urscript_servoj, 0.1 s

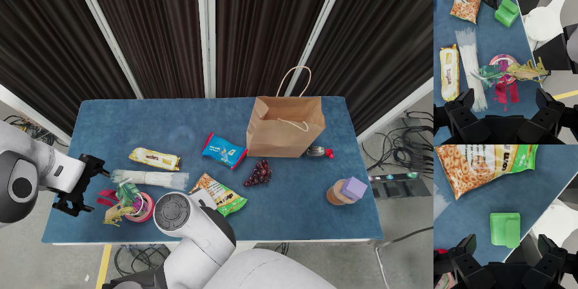R joints 32 -2 20 -158 0 157 59, 249 64 100, 3 2 -100, -78 -62 -4, 85. L joints 9 -36 7 -159 -7 117 77, 306 299 251, -5 -20 -98, -97 24 0, 85. Camera 179 -33 869, 41 3 -91, 4 -100 -1
servoj([0.5576, -0.0377, 0.3518, -2.7520, -0.0073, 2.7466, 1.0287]) # right
rq_move(0) # right
servoj([0.1494, -0.6369, 0.1241, -2.7815, -0.1261, 2.0417, 1.3370]) # left
rq_move(1) # left

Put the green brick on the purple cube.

servoj([0.5603, 0.0476, 0.3567, -2.6990, -0.0416, 2.7383, 1.0509]) # right
rq_move(0) # left
